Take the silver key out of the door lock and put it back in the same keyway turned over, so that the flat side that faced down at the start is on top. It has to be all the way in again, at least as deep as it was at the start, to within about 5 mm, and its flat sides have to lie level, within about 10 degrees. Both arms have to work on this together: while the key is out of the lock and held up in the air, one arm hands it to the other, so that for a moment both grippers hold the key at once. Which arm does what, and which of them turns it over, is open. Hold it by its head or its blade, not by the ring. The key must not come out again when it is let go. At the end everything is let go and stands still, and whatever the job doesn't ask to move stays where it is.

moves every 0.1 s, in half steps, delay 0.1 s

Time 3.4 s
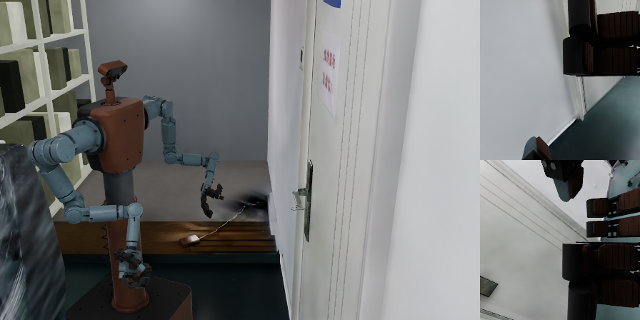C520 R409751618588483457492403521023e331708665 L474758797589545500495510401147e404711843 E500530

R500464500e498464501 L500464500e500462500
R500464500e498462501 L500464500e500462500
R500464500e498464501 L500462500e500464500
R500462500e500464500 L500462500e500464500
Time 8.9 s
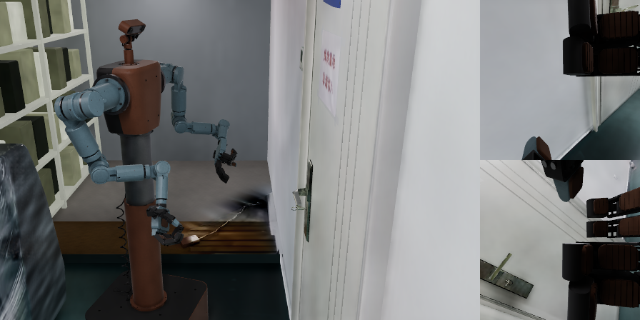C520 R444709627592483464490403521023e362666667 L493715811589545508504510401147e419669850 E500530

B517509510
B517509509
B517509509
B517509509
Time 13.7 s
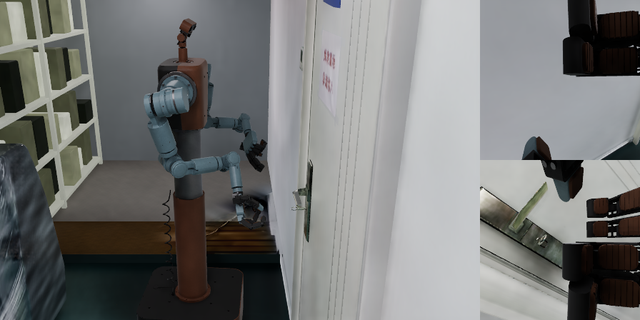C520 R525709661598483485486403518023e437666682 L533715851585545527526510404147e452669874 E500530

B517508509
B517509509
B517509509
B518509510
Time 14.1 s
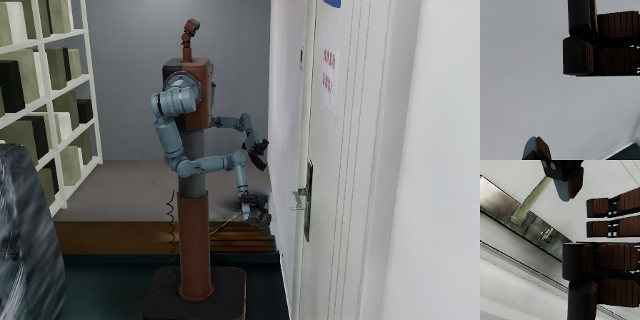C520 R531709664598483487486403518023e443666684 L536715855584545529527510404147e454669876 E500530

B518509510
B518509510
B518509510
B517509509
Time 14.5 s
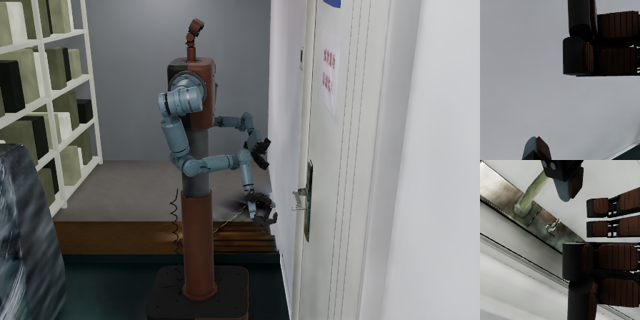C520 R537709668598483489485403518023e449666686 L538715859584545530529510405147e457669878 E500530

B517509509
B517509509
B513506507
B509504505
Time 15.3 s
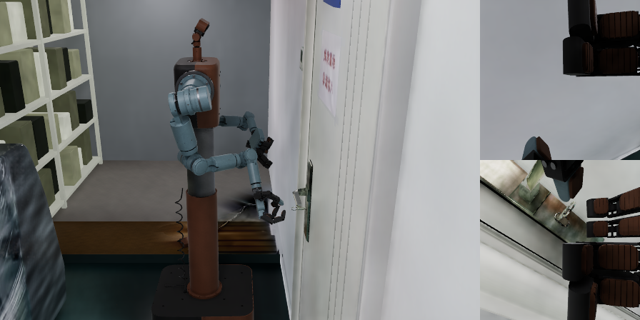C520 R545709673598483491485403517023e456666689 L542715864583545532531510406147e460669881 E500530

hold
R508502494
R516504490
R534502490
R546498494
R550496496
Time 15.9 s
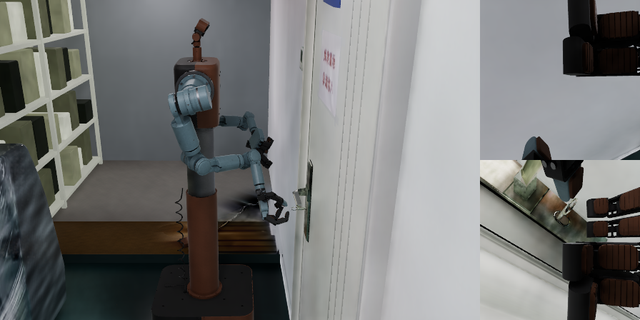C520 R550709672598483491485403517023e461666689 L542715864583545532531510406147e460669881 E500530

R550496496
R546496496
R540496500
R532496500
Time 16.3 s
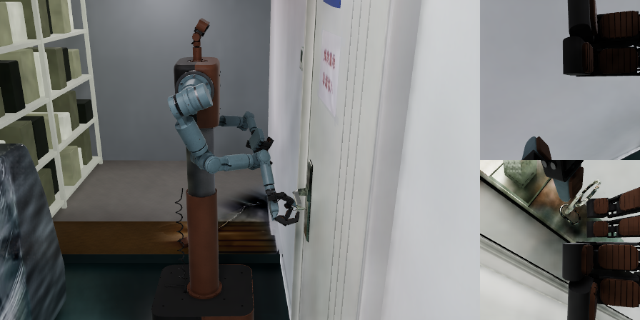C520 R560709671598484491485403518023e470664689 L542715864583545532532510406147e460669881 E500530

R524496500
R512498500
R504500500
hold
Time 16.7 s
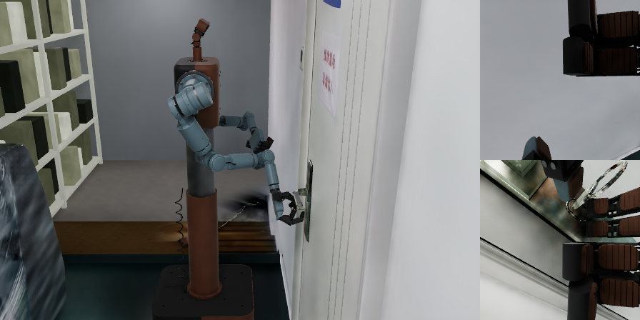C520 R565709671598484492485403518023e474663689 L542715864583545532532510406147e460669881 E500530

hold
hold
hold
R502496500498502500488
R504494502498502500488
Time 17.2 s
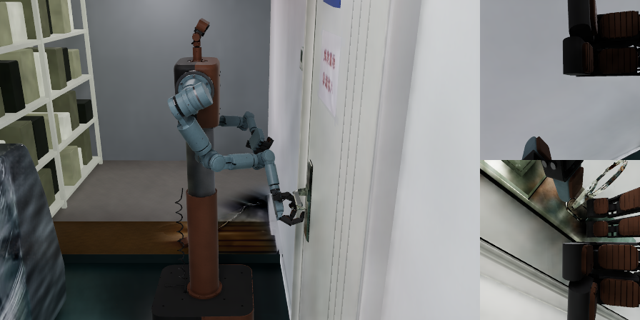C520 R565709671598483491485403518019e475663689 L542715864583545532532510406147e460669881 E500530

R504496502
hold
hold
hold
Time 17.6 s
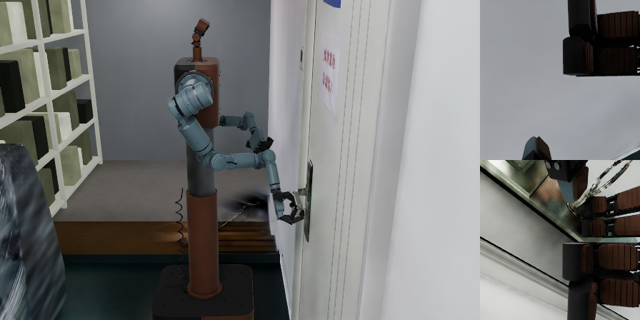C520 R565709671598484491486403518011e476662690 L542715864583545532532510406147e460669881 E500530

R500500500500500500489 L500502500500500500460
R500500500500500500489 L498506500500500500460
R498498500 L498504500500500500460
L500500500500500500460
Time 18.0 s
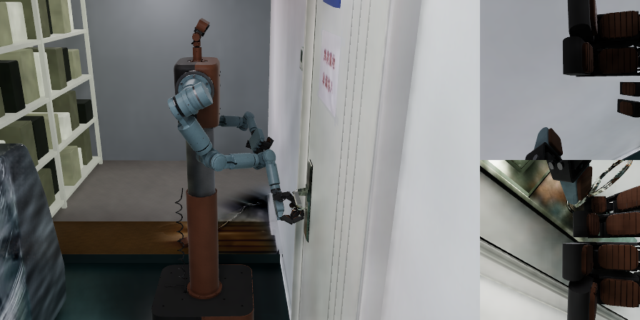C520 R565709671598484491486403518000e476662690 L542715864583545532531510406101e460669881 E500530

R494500498 L500498500500500500460
R490500498500498502500 L500498500500500500462
R486500500500500512500 L500500500500500500487
R484500502502502522500
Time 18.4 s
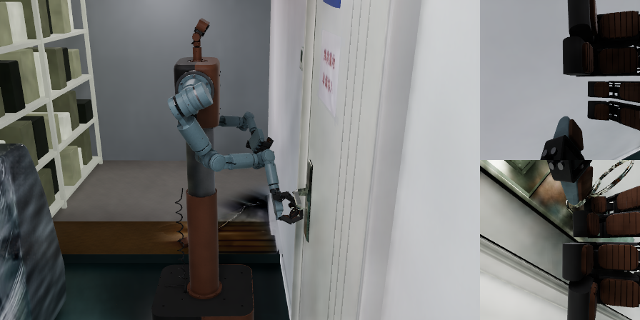C520 R564709671598485492486403518000e475663690 L542716864583545532532510406025e460669881 E500530

R482500504502500528500
R478502500500500534500
R478500500500500526500e526488496 L500498498
R480496502500502516500e512494492
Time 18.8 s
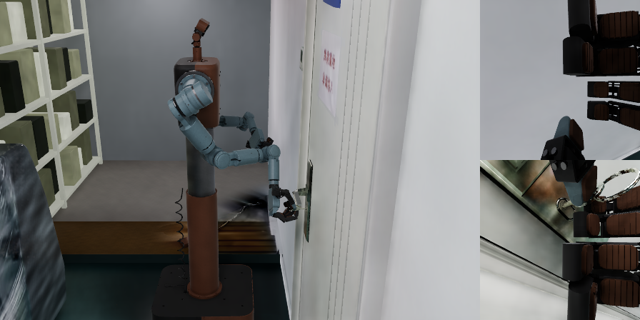C520 R559710671599508491509402518000e479661691 L542716864583545533532510406024e460669881 E500530

R474498498498500508500
R472500496
R468500498
R472496504500498500500
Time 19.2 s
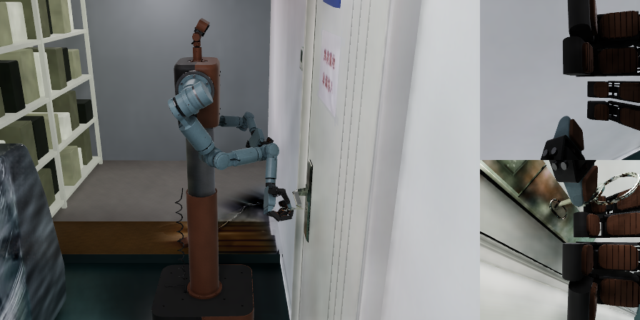C520 R554710671599513491515403518000e478661690 L542716864583545533532510406024e460669881 E500530

R472488524504486498500 L502498498
R470478542506478496500 L502494496498500500500
R468466566508466494500 L500478476490504500500
R469456586512454494500 L498462458482508500500
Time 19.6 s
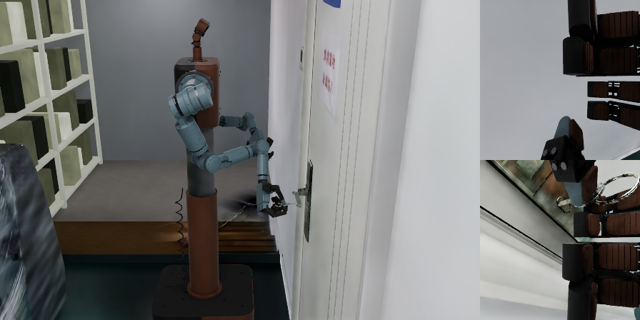C520 R548706678599511505510402517000e468664689 L542715863583546532531509405024e460669881 E500530

R465444610516442492500 L497434432470514502500
R465430628516432488500 L493412410460518504500
R463426636518428488500 L485388392450522504500
R463426638520426490500 L477372380444526506500
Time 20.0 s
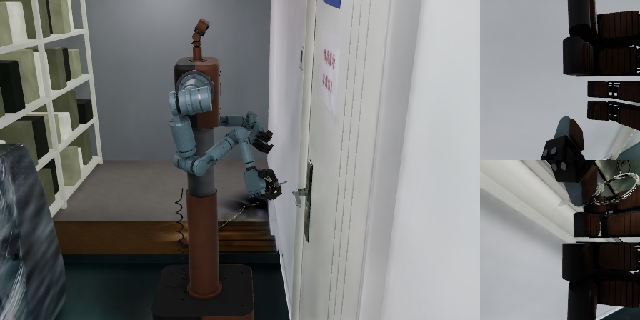C520 R542693704586502551497400508000e456666686 L540699847584553509521484403024e465668876 E500530

R467426636518428490500 L473368388444528506500
R473420638518428486500 L467364390442530507500
R477418638520428486500 L461364398442530510500e518488452
R477420636520428488500 L459368406444530510500e508488456
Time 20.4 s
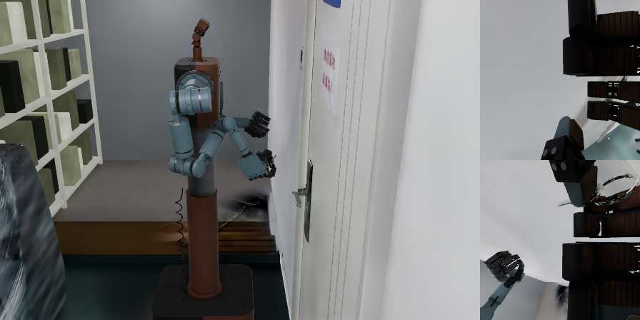C520 R536679731551488585490401492000e454667683 L533675825579555473505450414024e473667865 E500530

R481420636518428488500 L455374414448532512500
R485422634518430490500 L455376420450532512500
R489428620516436490500 L466400434458526510500e504484452
R491438600514446490500 L478428446466520508500e500488474
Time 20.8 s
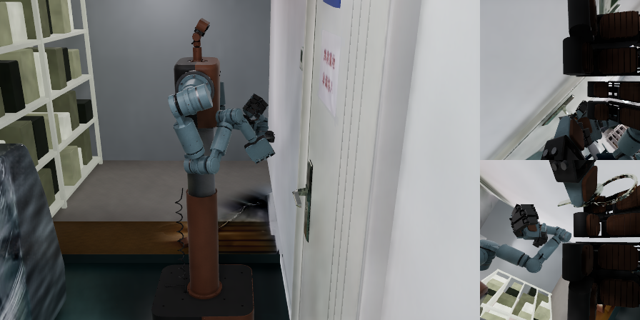C520 R530661764490472596494404471000e471664685 L523644804561540432493417444024e475663851 E500530

R494452578512460494500 L488462456480516506500
R496462560508468494500 L500482464490508504500
R498476536504480496500 L506498474
R500488516502492500500 L510508482e510500518
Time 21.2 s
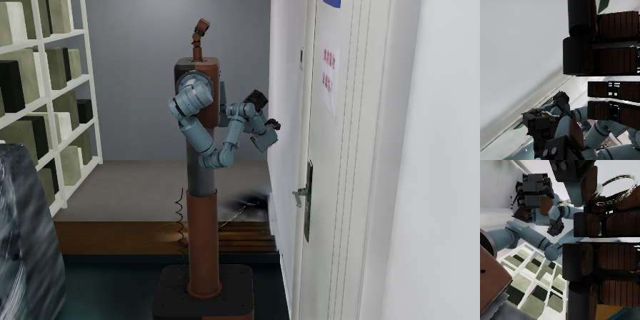C520 R529652780461467586499407463000e483659689 L522637796554532422492410457024e476661847 E500530

R500494506 L506506490e508502524
R500496502 L502504496
hold
hold
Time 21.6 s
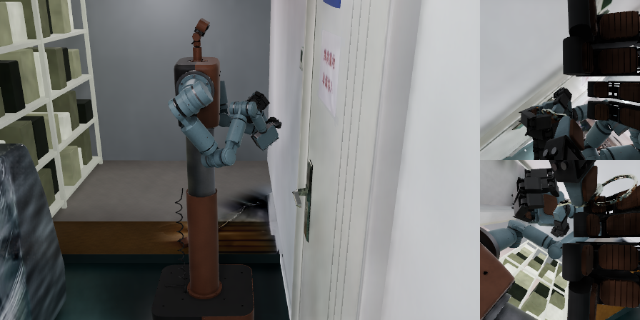C520 R529651782459466585500407463000e485658690 L523638794553532422492410458024e477661849 E500530

hold
hold
L502500494
L506502490500502502500
L512506482500506504500
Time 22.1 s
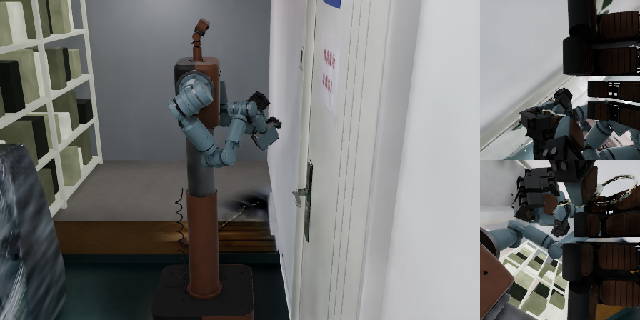C520 R529651782459466585500407463000e485658690 L523639793553532422493410458024e478660849 E500530

L518510472502506504500
L518512470e532484508
L518514470500502502500e532484510
L514514476
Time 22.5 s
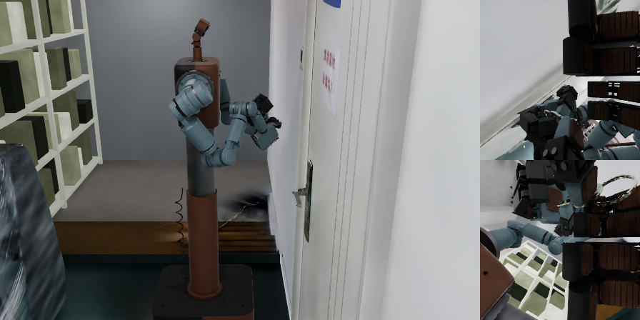C520 R529651782459466585500407463000e485658690 L527641787550534420493410458024e483658849 E500530

L510510482
L506506488
L502502492
hold
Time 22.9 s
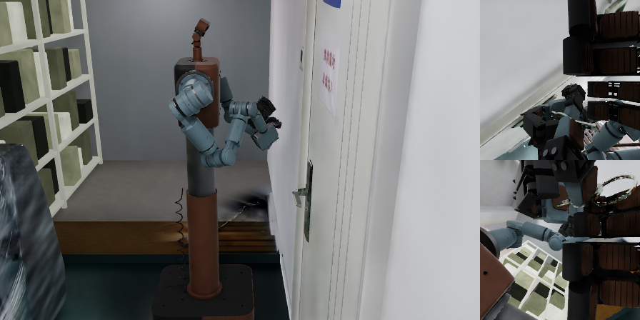C520 R529651782459466585500407463000e485658690 L529644784550534420494410457024e488656849 E500530

hold
hold
hold
L500498500500502500476
L500498500500502500476
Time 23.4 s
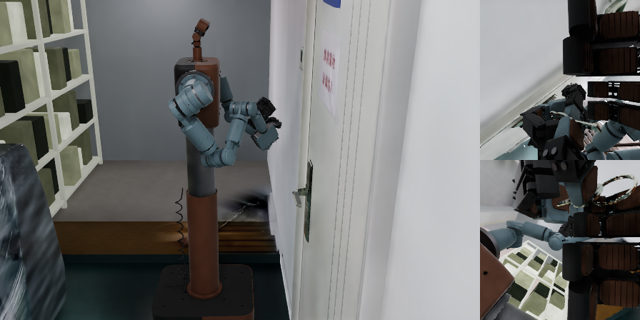C520 R529651782459466585500407463000e485658690 L529644784549534420494410457013e488655849 E500530

hold
hold
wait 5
R500498500500500500527
R500498500500500500527
